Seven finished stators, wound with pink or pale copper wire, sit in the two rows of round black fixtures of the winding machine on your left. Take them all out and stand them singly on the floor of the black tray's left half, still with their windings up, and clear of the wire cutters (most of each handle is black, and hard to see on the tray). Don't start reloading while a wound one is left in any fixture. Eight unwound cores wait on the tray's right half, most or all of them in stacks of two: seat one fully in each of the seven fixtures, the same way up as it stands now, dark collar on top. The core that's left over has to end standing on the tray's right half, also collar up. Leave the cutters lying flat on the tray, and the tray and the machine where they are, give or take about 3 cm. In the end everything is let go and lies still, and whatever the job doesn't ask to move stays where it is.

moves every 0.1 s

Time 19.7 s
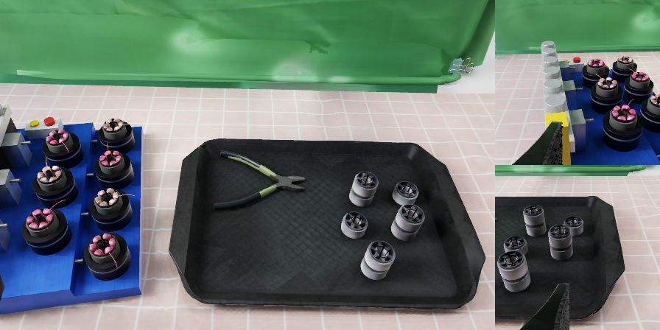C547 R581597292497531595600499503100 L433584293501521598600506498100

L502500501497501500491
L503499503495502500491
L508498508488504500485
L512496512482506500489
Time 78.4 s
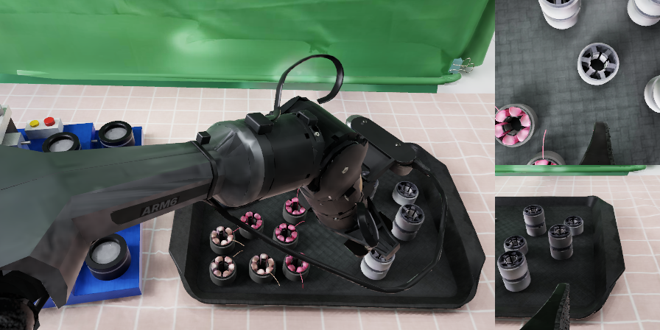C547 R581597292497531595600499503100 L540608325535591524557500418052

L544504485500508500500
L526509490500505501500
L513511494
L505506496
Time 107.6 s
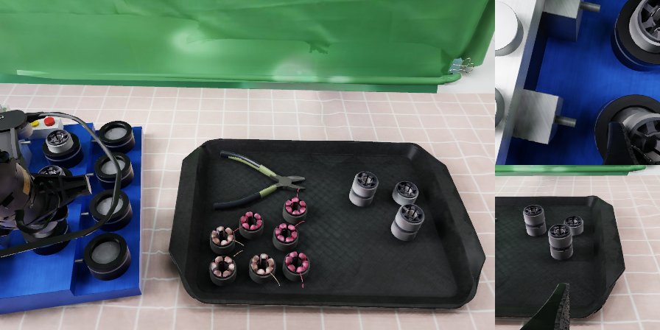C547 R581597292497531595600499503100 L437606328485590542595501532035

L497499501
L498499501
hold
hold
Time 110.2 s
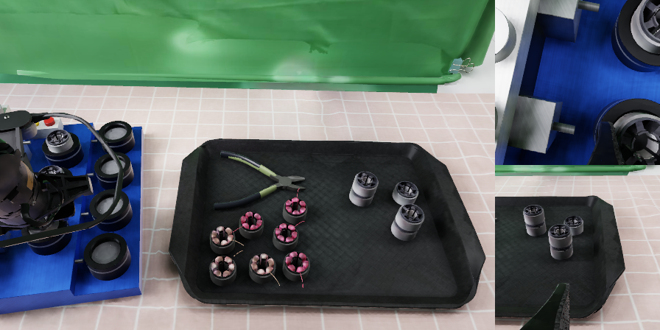C547 R581597292497531595600499503100 L438606329486591539595502530046

L554466504504519500500
L575478504504524501500
L586487505505525500500
L587493506505525500500
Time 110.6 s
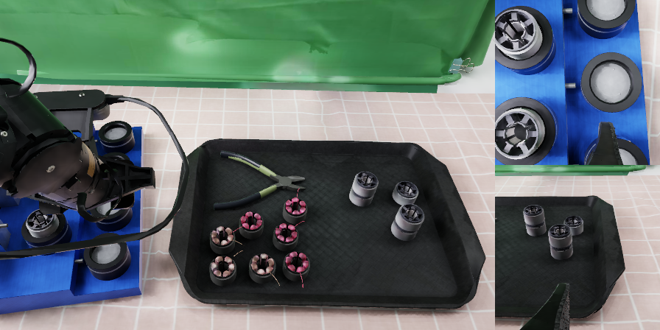C547 R581597292497531595600499503100 L461600330497589545600501504046

L587495506505525500500
L589496508506526500500
L591495508506526499500
L592496508506527498500
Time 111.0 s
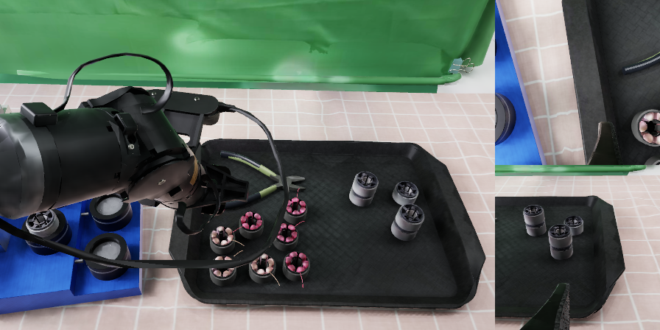C547 R581597292497531595600499503100 L486601333508588547598501481046

L592497507506527498500
L592498506506528498500
L593499504505527497500
L593500504505527496500
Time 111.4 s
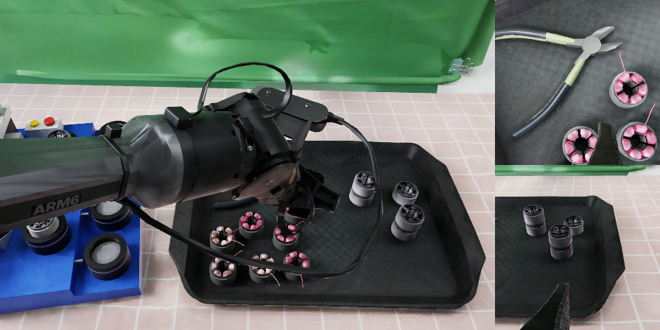C547 R581597292497531595600499503100 L515602336522585547588503453046

L593501503504527496500
L592501502504528496500
L585500501504526496500
L577501499503524496500
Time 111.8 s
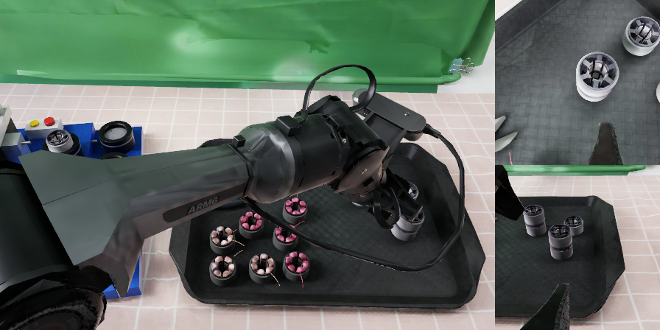C547 R581597292497531595600499503100 L548606340541582541569502427046

L560504497502519497500
L547508495501516498500
L529509494500510499500
L517508493500506499500
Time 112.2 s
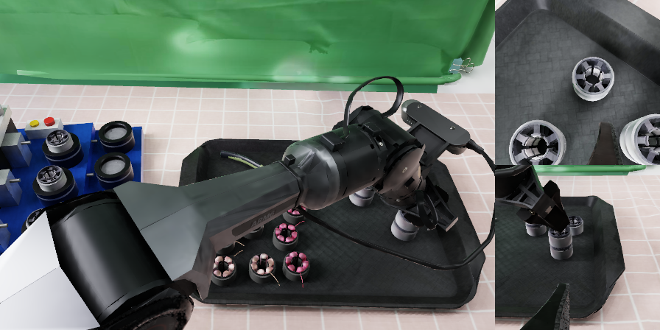C547 R581597292497531595600499503100 L561611341547581535558502418046

L509502494500503499500
L507495494
L507492495
L507491495
L507490495
L507491495
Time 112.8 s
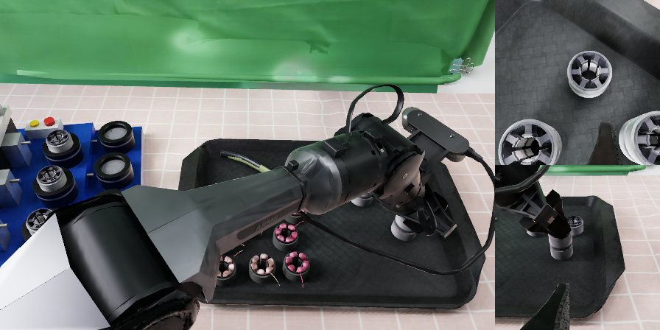C547 R581597292497531595600499503100 L562614340547582534556502417046

L506491496
L504492497
L502493499
L501493500
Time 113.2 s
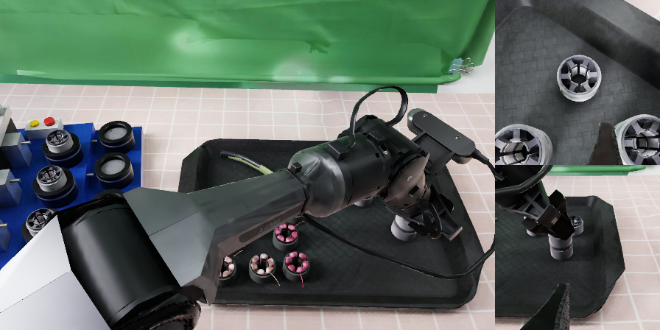C547 R581597292497531595600499503100 L563613339548581533556501417046

L500495501
L500496500
L500498500
hold
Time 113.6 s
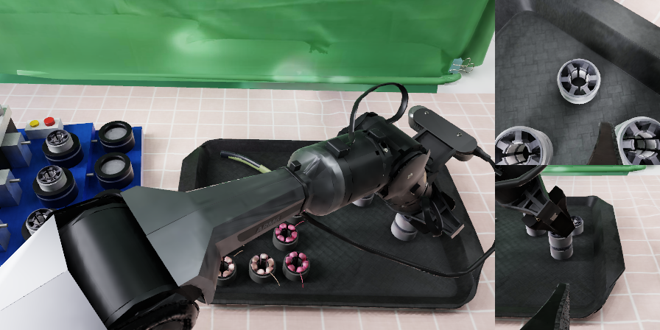C547 R581597292497531595600499503100 L563612339549581534555501417046

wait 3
L500505500
L501511499
L501516499
L501522499
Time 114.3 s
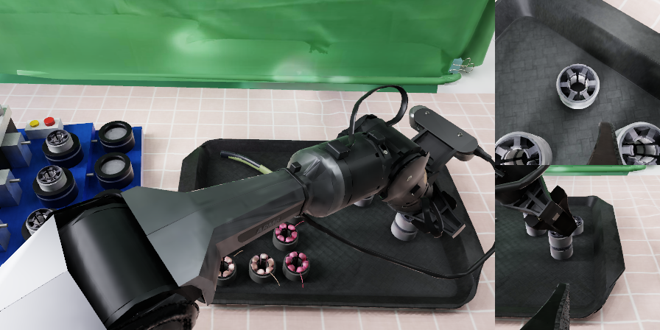C547 R581597292497531595600499503100 L564612339550579535555501417046

L499522499
L499521498
L498520498498500503500
L497518498498500503500
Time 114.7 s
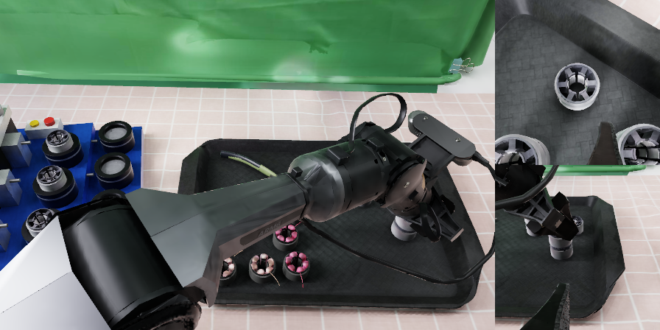C547 R581597292497531595600499503100 L565614339551579535555501417046

L497516498498500503500
L498514498
L497514498
L497514498
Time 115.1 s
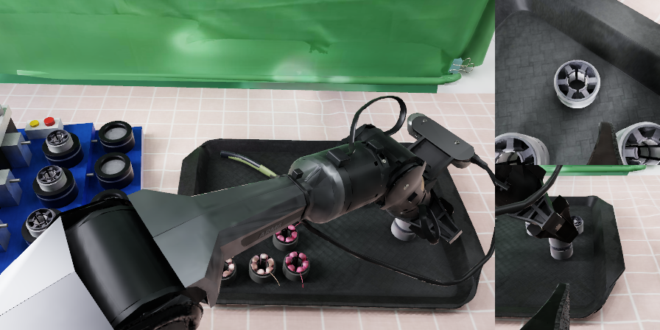C547 R581597292497531595600499503100 L564615339550579535555501417046

L498512498
L498509498
L498506499
L499503499
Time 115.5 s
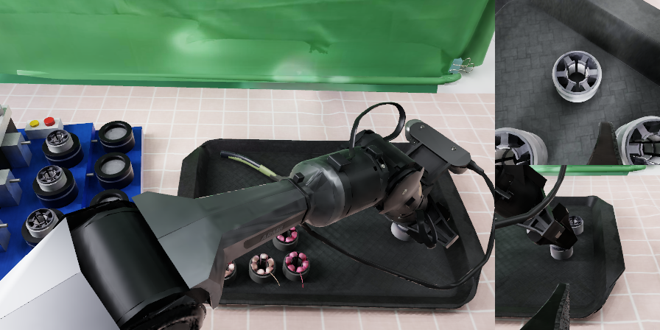C547 R581597292497531595600499503100 L564617339549580534555501417046

hold
hold
hold
L499500500500500500481
L499500500500500500481
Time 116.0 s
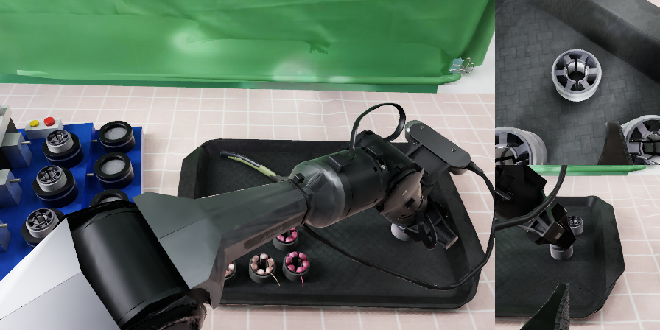C547 R581597292497531595600499503100 L564618339549580534555501417037

L500500500500500500489
L500500500500500500492
L500499500500500500492
L500500500500500500492
L499492500
L499484500
L485471505500496500490
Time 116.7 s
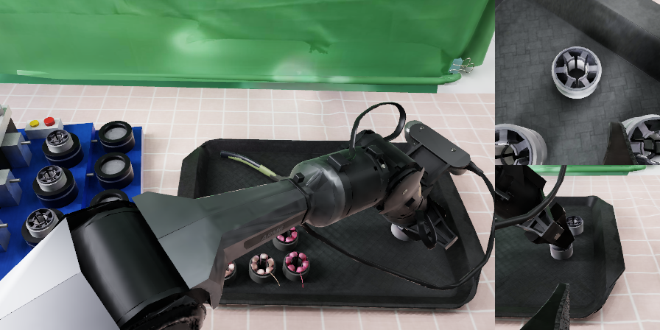C547 R581597292497531595600499503100 L563617338548582533555501417035

L472457511501492499490
L451457522502487498490
L434463531503484497490
L422474538503482497490
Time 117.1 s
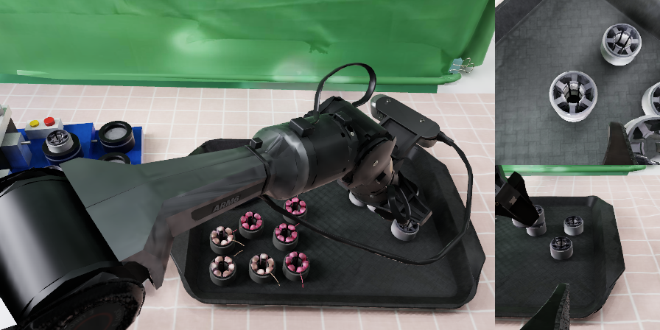C547 R581597292497531595600499503100 L548609341542583537565501424035

L419480540504482497490
L420481539504482497490
L422481537505483497490
L422482537505483496490
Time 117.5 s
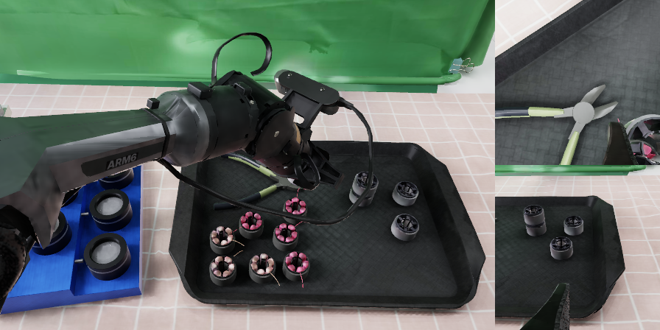C547 R581597292497531595600499503100 L523607351534583544577501437035

L422483536505483496490
L421485536505483497490
L421486536505484498490
L421488535505484498490
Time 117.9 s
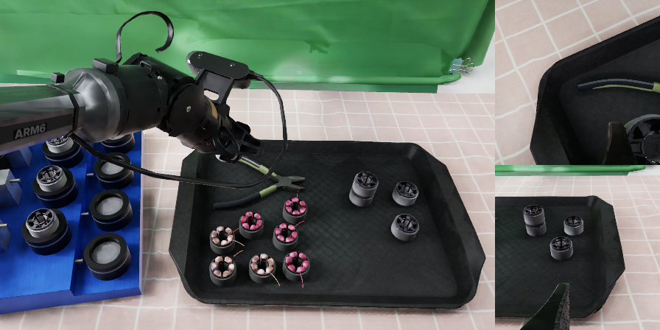C547 R581597292497531595600499503100 L493606362524582551589502455035

L421489534505484498490
L422490534505484498490
L422490534505484498490
L428491531505486498490
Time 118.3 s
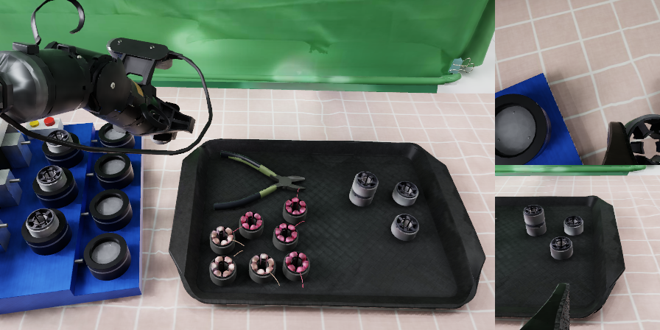C547 R581597292497531595600499503100 L467606371515582556596502472035

L434492529505487499490
L449498524504490499490
L461504522504491499490
L477506517504495499490
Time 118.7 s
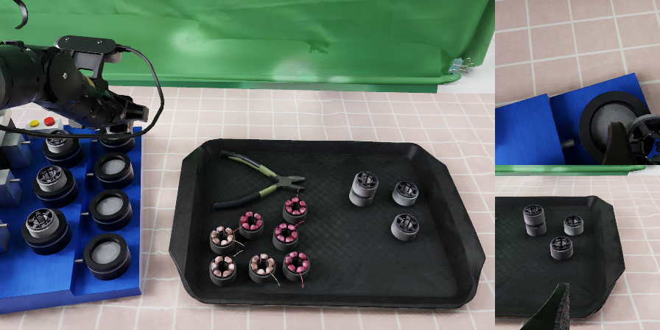C547 R581597292497531595600499503100 L451609375509582557599501483035

L488505513505497499490
L495499511505499499490
L497496508504499500490
L496495507503499500490
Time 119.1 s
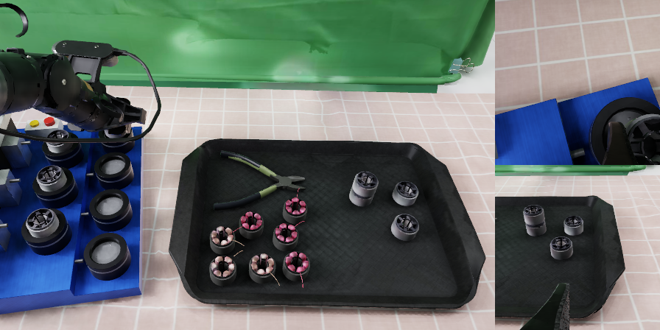C547 R581597292497531595600499503100 L450611377509581558599501484035

L496495506503499500490
L497495506503500500490
L496495506503500500490
L496495506503500500490
L498496505
L499497503
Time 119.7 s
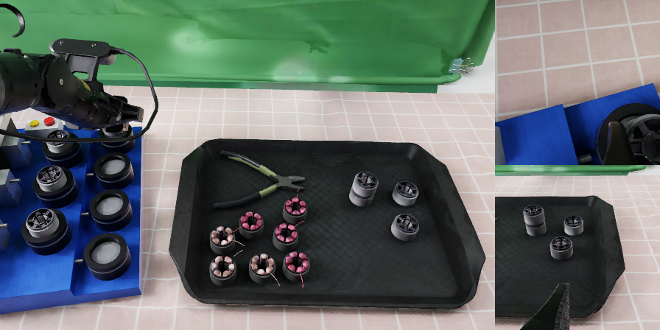C547 R581597292497531595600499503100 L449610378508580560599501485035

L500497502
L500498501
L500498501
L501498501
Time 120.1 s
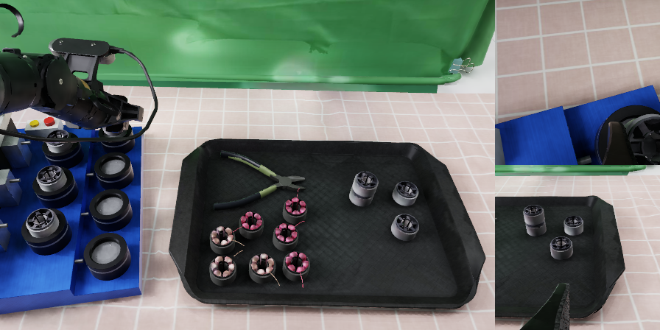C547 R581597292497531595600499503100 L449610378509580560599501485035

hold
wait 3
L501504499
L501507499498500500490
L501510499
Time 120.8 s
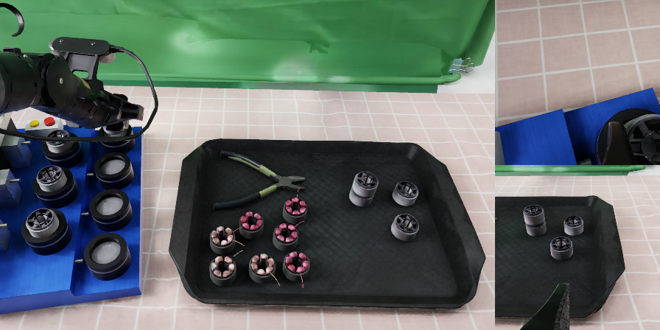C547 R581597292497531595600499503100 L449610378509579560599501485035

L501513498497500501490
L501513497497500501490
L501512498497500501490
L500508499
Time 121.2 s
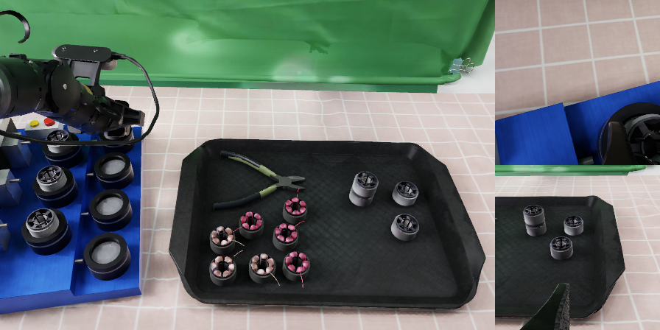C547 R581597292497531595600499503100 L448613378508581558599501485035

L499505499
L500503499
L500502499
L500503498
L500503498
L500502499
L500502499
L500502499
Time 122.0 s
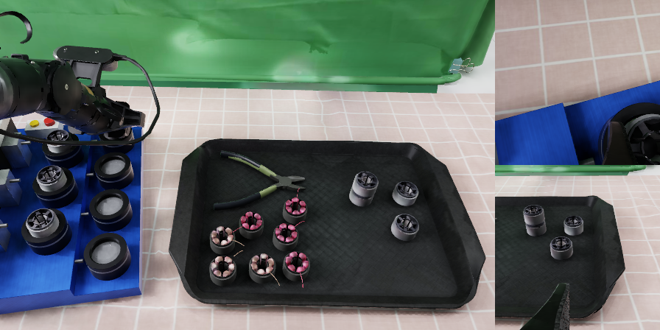C547 R581597292497531595600499503100 L448614378508581558599501485035

L500502499
hold
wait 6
L500501499500500500514
L500501499500500500512
